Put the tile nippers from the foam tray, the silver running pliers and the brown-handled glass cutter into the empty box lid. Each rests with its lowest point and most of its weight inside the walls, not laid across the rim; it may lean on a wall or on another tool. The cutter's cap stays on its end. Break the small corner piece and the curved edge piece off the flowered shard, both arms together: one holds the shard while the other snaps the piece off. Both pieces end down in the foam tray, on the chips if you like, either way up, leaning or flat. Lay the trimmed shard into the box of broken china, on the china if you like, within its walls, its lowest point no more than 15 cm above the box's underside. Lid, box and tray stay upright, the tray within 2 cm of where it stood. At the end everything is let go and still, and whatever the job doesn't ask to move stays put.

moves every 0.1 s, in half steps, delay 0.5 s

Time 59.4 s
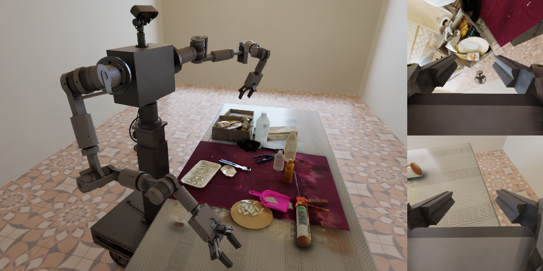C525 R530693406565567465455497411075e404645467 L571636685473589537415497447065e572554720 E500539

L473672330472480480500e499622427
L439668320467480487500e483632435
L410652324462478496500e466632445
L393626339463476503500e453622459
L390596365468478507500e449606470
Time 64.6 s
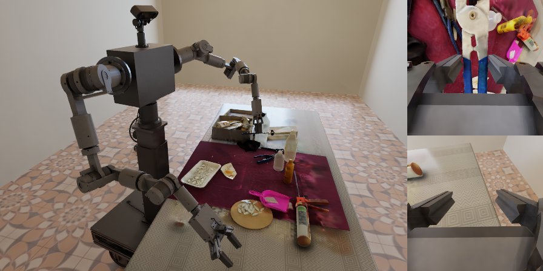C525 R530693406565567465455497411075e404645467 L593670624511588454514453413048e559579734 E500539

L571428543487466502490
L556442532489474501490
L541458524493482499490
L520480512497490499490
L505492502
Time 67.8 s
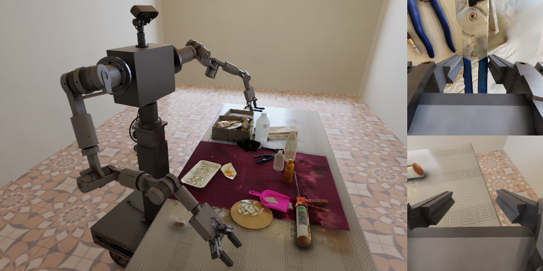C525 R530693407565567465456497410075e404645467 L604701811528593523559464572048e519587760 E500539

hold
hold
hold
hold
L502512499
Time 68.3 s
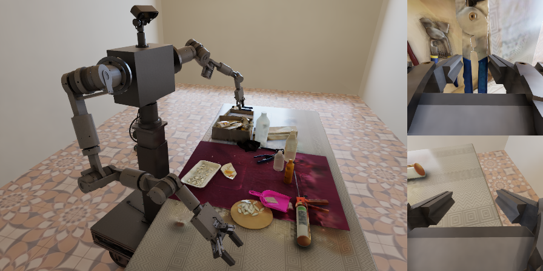C525 R532693408566567466456497410075e405645467 L591703822523594527553465577048e513588762 E500539

L502524499
L503528496
L501524497
L501524497
L501526497
L503528496
L502524499
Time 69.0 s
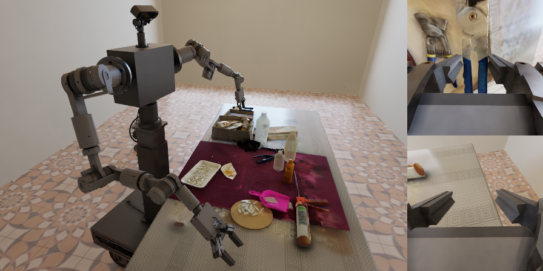C525 R531693408566567466456497410075e404645467 L592705822524593527553465577048e514590761 E500539

L504522498
L503522496
L503522496
L502522499
L503512496500500500516
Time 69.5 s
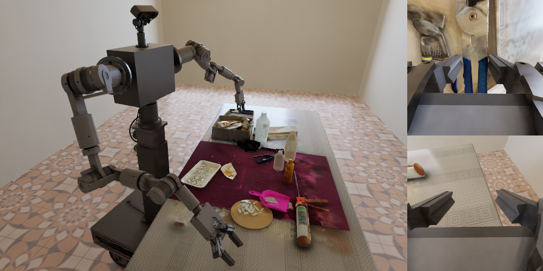C525 R531693408566567466456497410075e404645467 L592712822524593527553465577048e518595757 E500539

L503502496500500500516
L500500500500500500515
L500500500500498500508
hold
hold
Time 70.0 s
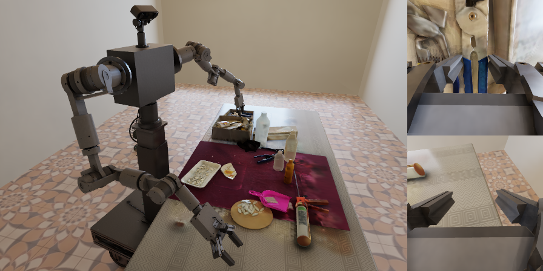C525 R531693408566567466456497410075e404645467 L592718821523594526553465577048e522599753 E500539

hold
L496482496
L490464489
L487448496
L489438501
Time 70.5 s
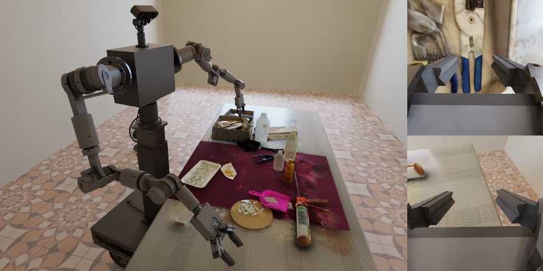C525 R531693408566567466456497410075e404645467 L593718821524593527552465577061e521598754 E500539

L492446502501502502484
L495458503501502502484
L499478503500500500487
L499494503
hold
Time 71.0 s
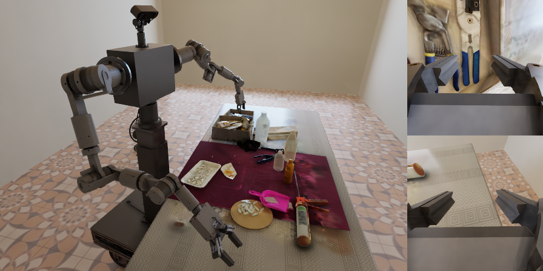C525 R531693407566567466456497410075e404645467 L592710819524593526552465577061e515593759 E500539

hold
hold
L505498488e500498500
L524496454494504501500e506498499
L547490407485508501500e514498497
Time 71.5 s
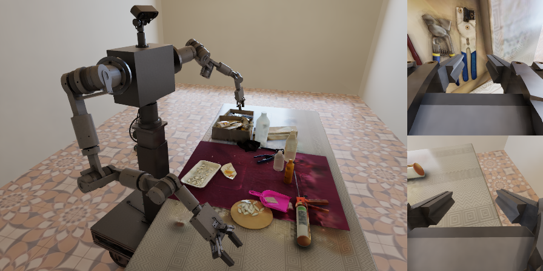C525 R531693407566567466456497410075e404645467 L591703820524593527554465577043e511587762 E500539

L565480362480512501500e521496496
L572468326477518503500e524494495
L566452297474522506500e530494494
L555436278473526509500e534492492
L533420271476530510500e536490491
L507406276479534512500e534486492
L479396292484538513500e536486491
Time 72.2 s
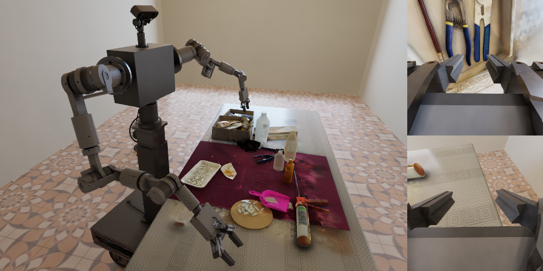C525 R531693408566567466456497410075e404645467 L601700797524596514559474577043e514587762 E500539

L456392314490540512500e534484492
L434394345497540513500e534484492
L422398380504540512500e531484491
L420408412508538507500e528484493
L423420440510536506500e523484493
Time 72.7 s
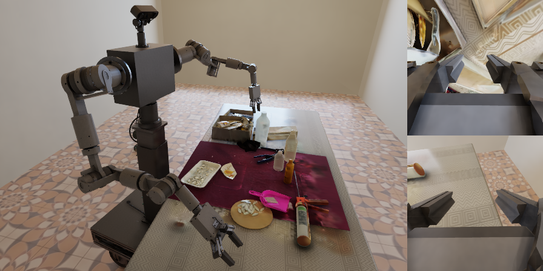C525 R531693408566567466456497410075e404645467 L609680739514598488579496561043e523584760 E500539

L430434463511530504500e520484495
L444448481512524501500e514488497
L458464492509518500500e512490496
L478478496506510499500e508494498
L493492499e504498498
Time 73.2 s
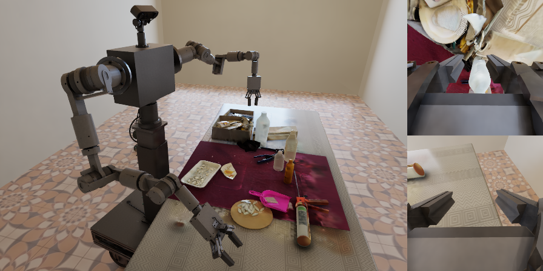C525 R531693408566567466456497410075e404645467 L588652703498599487596506526043e531580758 E500539

hold
hold
hold
hold
L497510499e499508498
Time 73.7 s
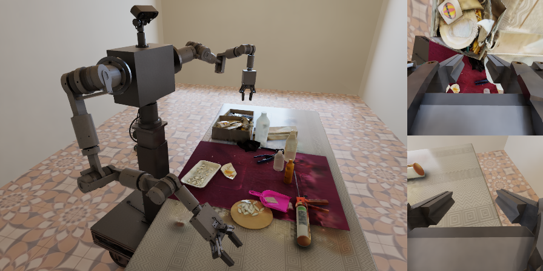C525 R531693407566567466456497410075e404645467 L579644700496600495599504513043e534578757 E500539

L495538494501506502500e496528493
L490576485501516502500e496554482
L483608471501524502500e489580470
L473634451502530504500e488600454
L464648424501540502500e485614438
L453652394499550498500e479622423
L443644363496558496500e476622407
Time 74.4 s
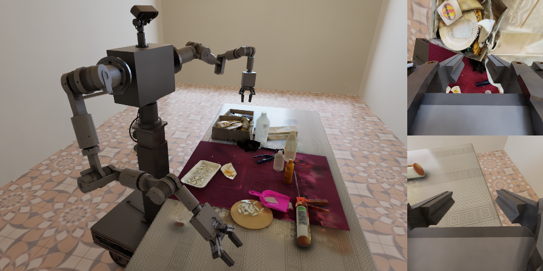C525 R531693408566567466456497410075e404645467 L578652699496600496600505508043e533585754 E500539

L434626332491566491500e473616393
L428604308489568487500e470606383
L423574293486568485500e470592377
L423542288482566482500e469576379
L426518302483560479500e469558388
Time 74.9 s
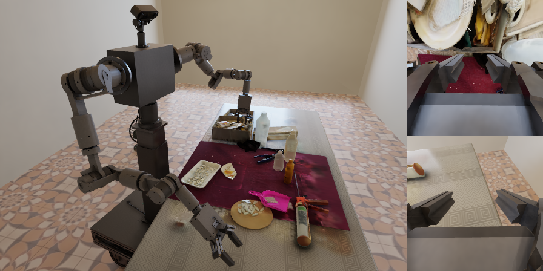C525 R531693408566567466456497410075e404645467 L568690677495600499594505466043e529612737 E500539

L432498328484550481500e472542404
L445488369486536485500e478528428
L468488422491520491500e487514460
L490494471496508497500e495504485
L499498494
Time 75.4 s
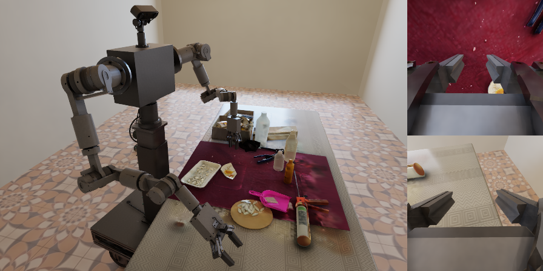C525 R531693408566567466456497410075e404645467 L548708625506599487556486418043e522635710 E500539

hold
hold
hold
R505504511502498499500e501500502
R516512541506494499500e503500505
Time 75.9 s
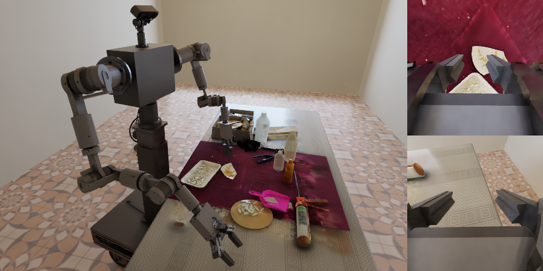C525 R531693408566567466456497410075e404645467 L540706606509597478539476411043e518640697 E500539

R530524583515488499500e507500510
R542534624523482497500e510502515
R546538658527478496500e510502520
R546540690531474495500e512502523
R542534714538472496500e515502526
R536526728543472496500e517500529
R524516736543472496500e517500529
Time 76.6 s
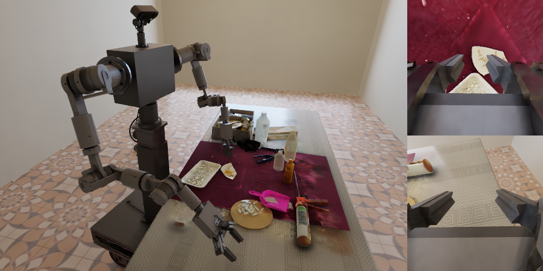C525 R536698423568570478463507407075e405645469 L540706606509597478539476411043e518640697 E500539

R511506736543474496500e515500530
R499498731544476498500e516500532
R490492717543478501500e518498531
R482484701541480502500e518498531
R479480681539484503500e517498529
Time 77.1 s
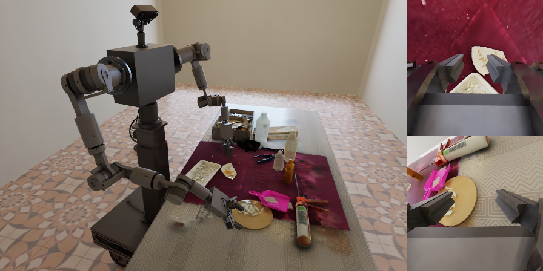C525 R545707473571568516486537408075e408646475 L540706606509597478539476411043e518640697 E500539

R474480658536486504500e516496528
R473480634532490506500e514496524
R476484613528492506500e511496521
R479486591522494504500e510496520
R483488569518496504500e508498516
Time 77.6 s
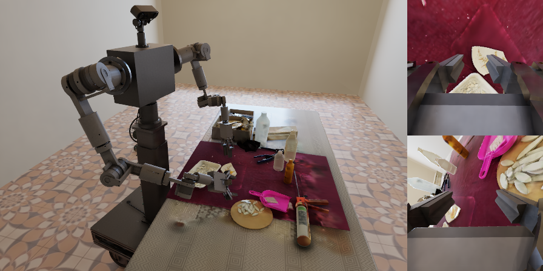C525 R543705531564554555503569428075e412646483 L540706606509597478539476411043e518640697 E500539

R488494547512498505500e505498511
R495496525506498504500e505498506
R498496510e504498503
hold
hold
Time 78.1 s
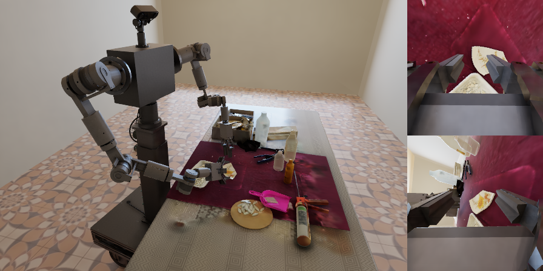C525 R537701562557540572505586449075e415645488 L540706606509597478539476411043e518640697 E500539

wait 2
R500504500500500500460 L504510498500500500460
R500506500500500500460 L507520496500500500460
R500508500500500500460 L507524496500498500469
R501506502500500500477 L507522496500498500488
R500504500 L505520497
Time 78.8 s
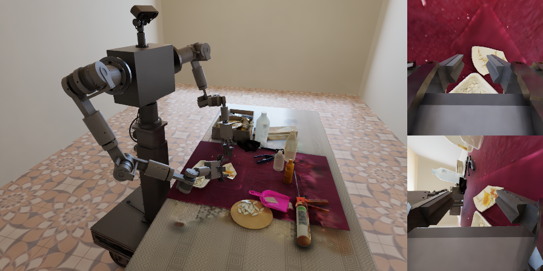C525 R536701567555539574503587452075e416645490 L540706606509597478539476411043e518640697 E500539

R500504500 L505516497
R500506500 L504514498
L504514498
R500502500 L504512498
R500504500e503500487 L504512498
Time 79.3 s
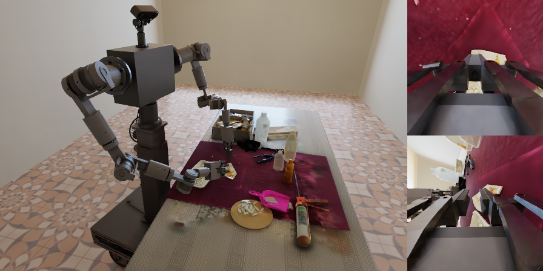C525 R536703567555539574503587452020e417645490 L542712605510597478539476411000e518640697 E500539

Re503500487 L504510498
L502506499
R502504499 L500506500e488502499
R502506499 L499506503e488502499
R500504500 L499506503
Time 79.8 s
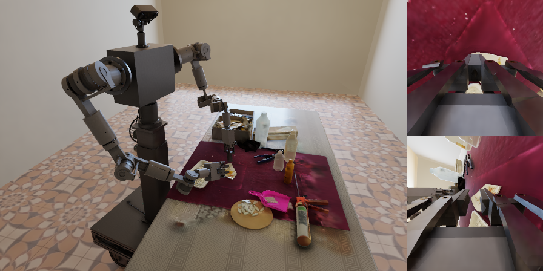C525 R536704567555538574503588452020e417645491 L543715605510597478539476411000e518640697 E500539

R500504500 L499506503
R500504500 L498506501
R500504500 L500506500
R500504500 L501506502
R500504500 L499506503
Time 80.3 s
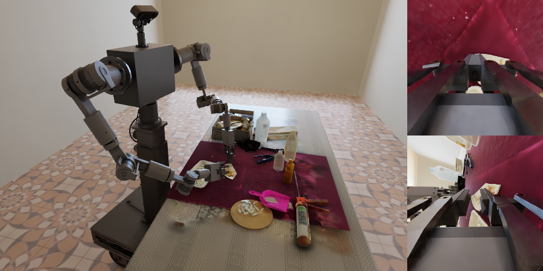C525 R535705567555539574504588452020e418644490 L544718605510597478539476411000e516641697 E500539

R501504502e503500487 L498506501
R501504502e503500487 L498506501
R500504500 L499506503
R499504498 L499506503
R500504500 L498506501
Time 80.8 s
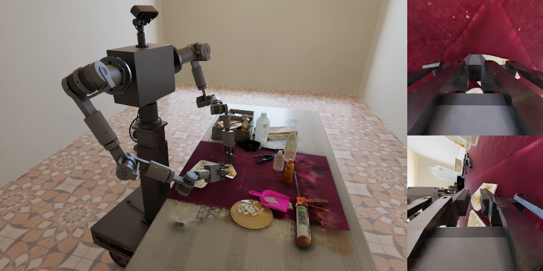C525 R535707567555539574504588452020e418644490 L544719606510597478539476411000e516641697 E500539

hold
hold
hold
hold
hold
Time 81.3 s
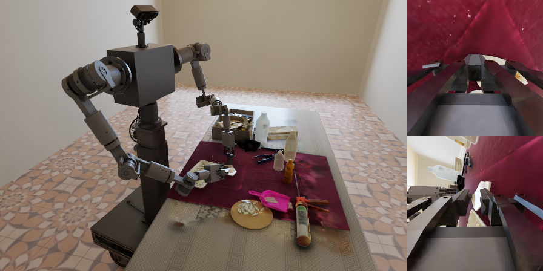C525 R535708568555538574504588452020e419644489 L544721606510597478540476411000e515641698 E500539

hold
hold
L500502500
L500506500
L500504500
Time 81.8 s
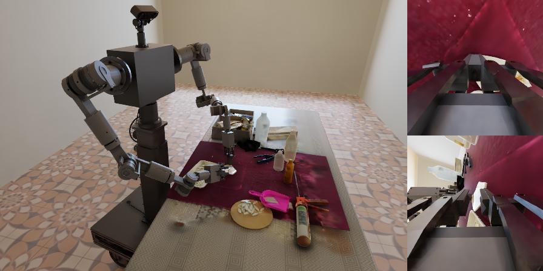C525 R535707568555538574504588452020e419644489 L544721606510597478540476411000e515641698 E500539

hold
hold
hold
hold
R507506505500504500500
R514516511501506502500
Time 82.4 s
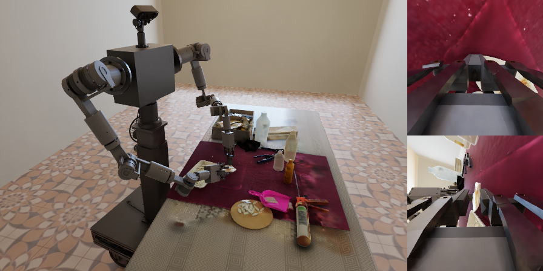C525 R535707568555538574504588452020e419644490 L544722606510597478540476411000e515641698 E500539

R513514513502504504500
R513510513
R514510515501502502500
R515508517
R513506518
R513506518
R513506518
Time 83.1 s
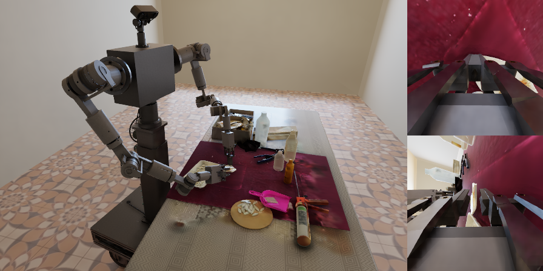C525 R537711570556539573501588452020e422643493 L544722606510597478540476411000e515641698 E500539

R513504518
R513504518
R510502511500500500489
R504498503500500500489
R500498500500500500493
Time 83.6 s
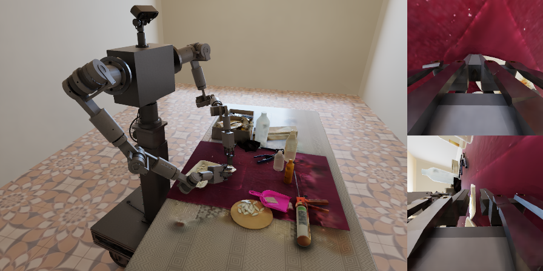C525 R541714574557539573500588452020e428640498 L544722606510597478540476411000e515641698 E500539

hold
hold
hold
R500486500500500500491 L499472503
R500470500500500500491 L498444505
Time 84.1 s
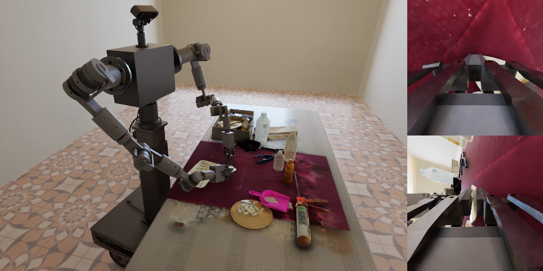C525 R543714577557539573500588453008e432638500 L544722606510597478540476411000e515641698 E500539

R499480498500500500494 L500460504495500498500
R498492496500500500494 L499486503489500496500
R498490496504502504494e496506482 L497490508480502496500
R499486494510504506494e496506479 L499482507473504496500
R500486491513504507494 L501478511477506498540
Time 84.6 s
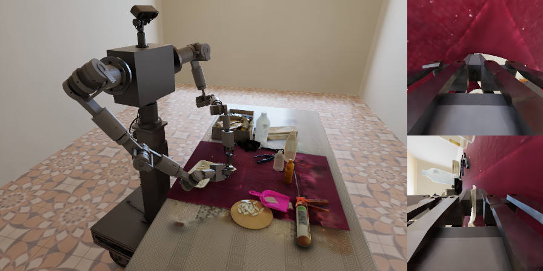C525 R544711577557539572500588453007e431639499 L542717607509597478539476411000e514640700 E500539

R500486491514506511494 L500474509480506501540
R499486494514506511494 L504472507481504503539
R500490496510502506494 L501482506487502502519
R500492496510502506494 L503482505492502502506
R500490496513506509494 L504476503491504504500
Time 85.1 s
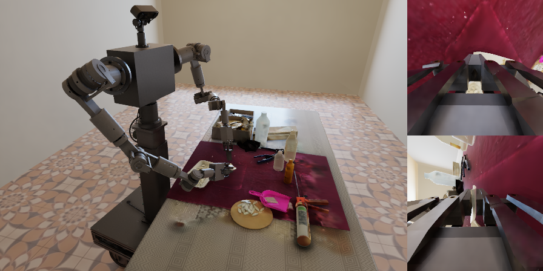C525 R543710575557538573496590456007e428640496 L542712607511592463536461415003e511638711 E500539

R500488496514506511494 L505472502491506504500
R500488496512504510494 L505474502493504504500
R500490496512504510494 L505474502494502505500e513488512
R499490494514504511494 L506472499496504506500
R499490494514506511494 L508472498496504506500
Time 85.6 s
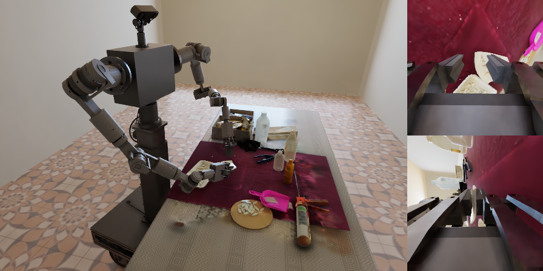C525 R543707574557534574487593467007e428641495 L543706608508587450534451420044e511632723 E500539

R500490496513506509494 L510474497496504506500
R498492496513504507494 L508476498499502507500
R499492498513504507494 L509476496501502506500
R501492497511504508494 L509478496500504504500
R501492497509504509494e499502489 L509480496500502504500
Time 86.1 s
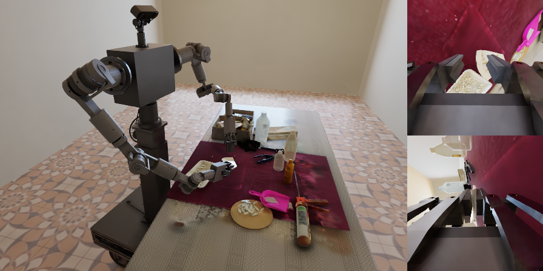C525 R543704572557531576477595479007e428641494 L544700608502584446534448421044e516628727 E500539

R498492496508502507494e498502487 L507482496502502504500
R498494496506502504494 L505488497502502504500
R499496498506502504494 L504488496
R500496500506502504494 L504488496502502504500
R502496499506502504494 L504488496503502505500
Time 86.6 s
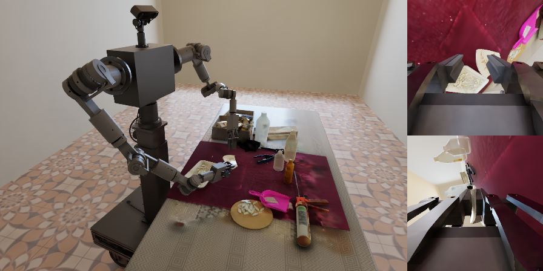C525 R543702571559527576468594492006e427641494 L546693607495583445534450421044e524625727 E500539

R501494497506502504494 L506488495
R499496498506502504494 L505490497502502504500e509504487
R500496500504502504494 L504492498
R500496500504502504494 L505492497
R499496498 L503492496503500501500
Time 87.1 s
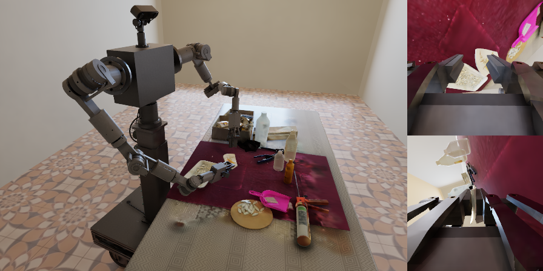C525 R543702570559525576465594496006e427641493 L547690606491584446534452419044e528624725 E500539

R499496498504500503494 L503492496
R500496500 L503492496501502502500
L502496499
R500498500503502501494 L502496499501500502500
R500496500504502503494 L504494498502500504500
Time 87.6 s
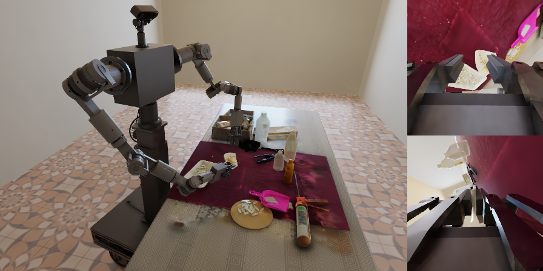C525 R543701570560524576462592501006e427641493 L549688606490585448535454418044e531624722 E500539

R499496498504502503494e499502489 L504494496
R499498498504502503494 L503494496503500501500
R499498498504502504494 L504494498504502503500
L504492498
R502496499505502502494 L504492496503500501500
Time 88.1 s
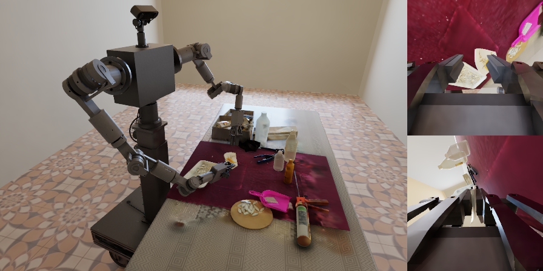C525 R543701570560523577460592503006e427641493 L548687605487585449535455418044e534624720 E500539

R502498499 L501496497
hold
hold
hold
hold
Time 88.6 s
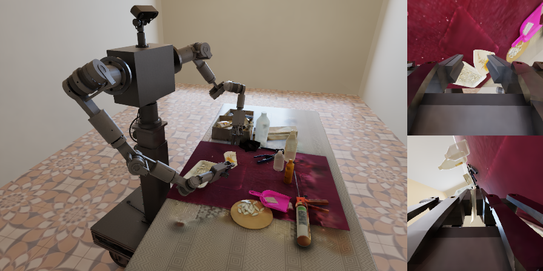C525 R543700570560522577458591507006e426642492 L550685605485586451535458416044e537623718 E500539

hold
L500504500491498500485
L499506498484494499485
L495512503479490497488
L494516501472488498500
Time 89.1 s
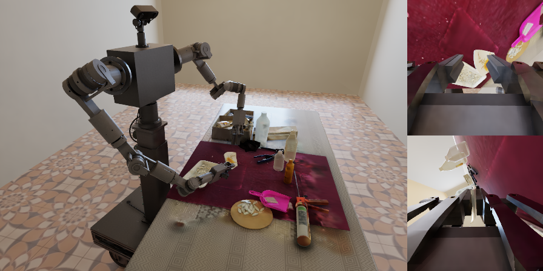C525 R543701569561522576458590507006e427642492 L550685604486586451535458416044e536623718 E500539

L492518502475488499500
L494518501479488499500
L495516494487494500500
L495518487
L498516483
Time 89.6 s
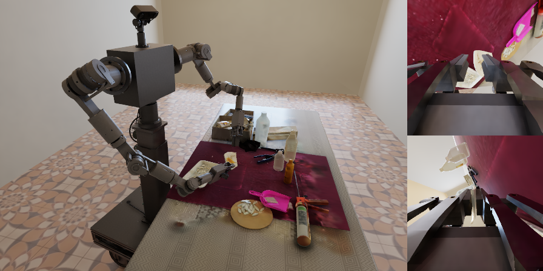C525 R543701569561522576458590508006e426642492 L550687603490577437538445426026e528624725 E500539

L498514483
L499508489
L500500496
L500498500500498500474
L500500500500498500474
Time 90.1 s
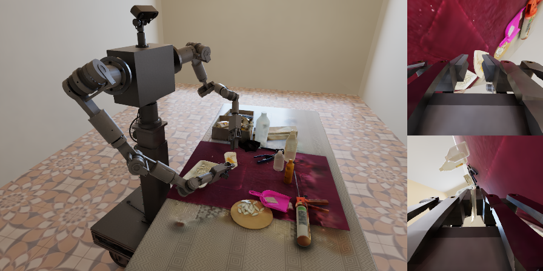C525 R543701569561522576458590508006e427642492 L548691603493571430542438434026e516626730 E500539

L500500500499500498484
hold
hold
hold
L501494506
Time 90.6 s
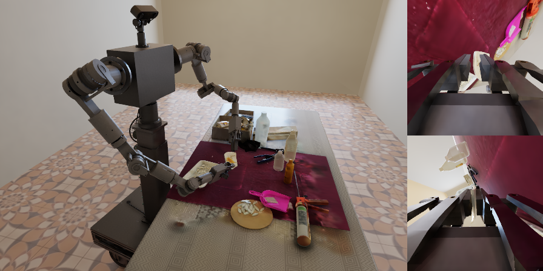C525 R543701569561522576458590508006e427642492 L549693601494571430542438434008e516627728 E500539

L501488511
L500486513
L503484514
L502478517
L503472519
L502468521
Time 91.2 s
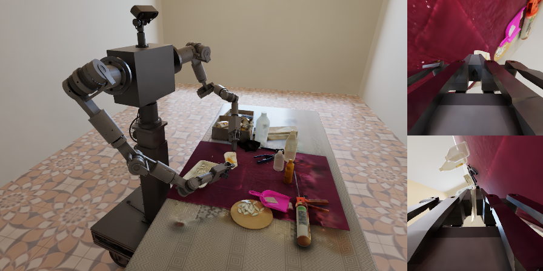C525 R543701569561522576458590508006e427642492 L548692601494570429542437434000e515627729 E500539

L502466521
L502480513
L500494504
hold
hold
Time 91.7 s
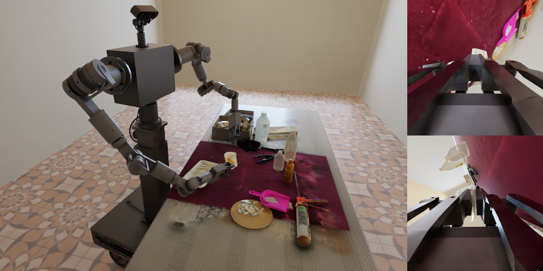C525 R543701569561522576458590508006e427642492 L549686605494570429541437434000e516624733 E500539

hold
L497510495497500499528
L497520490494500496528
L498518492494498496524
L496518491492498497507
L495522489492498497500
L494520492495498498500
